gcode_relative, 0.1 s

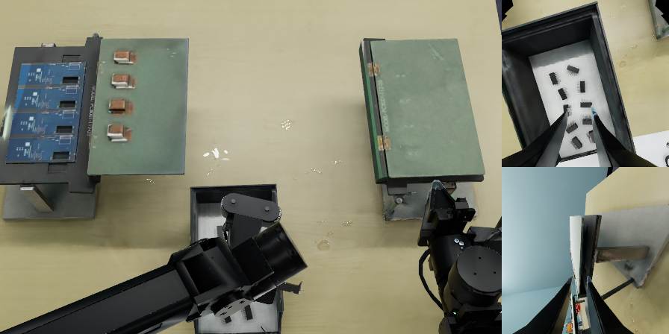R 323 -293 135, 97 1 -23, -23 0 -97, 20. L 221 -9 107, 35 -8 -93, -26 -97 -2, 35. Camera 2 -23 958, 41 0 -91, -2 -100 -1

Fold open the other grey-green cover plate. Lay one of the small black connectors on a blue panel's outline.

T1 G91 G1 X1.0 Y0.9 Z-0.1 A-0.1 B0.1 C0.1 S19.2
T2 G91 G1 X0.0 Y0.0 Z0.0 A0.0 B0.0 C0.0 S36.1
